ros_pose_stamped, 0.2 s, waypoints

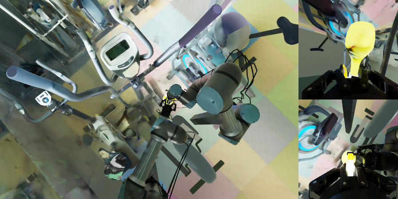R 397 -184 842, 1 1 -100, -46 89 0, 31. L 386 -193 816, 47 -88 -1, 87 46 -18, 59. Camera 342 92 2190, 11 -10 -99, -68 -74 0
right_pose: {position: {x: 0.3971, y: -0.1838, z: 0.8418}, orientation: {x: -0.237, y: 0.972, z: 0.001, w: 0.008}}
right_gripper: {position: 0.0308}
left_pose: {position: {x: 0.3859, y: -0.1934, z: 0.8160}, orientation: {x: 0.311, y: 0.638, z: -0.415, w: 0.569}}
left_gripper: {position: 0.0590}

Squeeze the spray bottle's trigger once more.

right_pose: {position: {x: 0.3899, y: -0.1853, z: 0.8389}, orientation: {x: -0.237, y: 0.972, z: 0.001, w: -0.002}}
right_gripper: {position: 0.0002}
left_pose: {position: {x: 0.3862, y: -0.1925, z: 0.8142}, orientation: {x: 0.304, y: 0.639, z: -0.412, w: 0.573}}
left_gripper: {position: 0.0397}
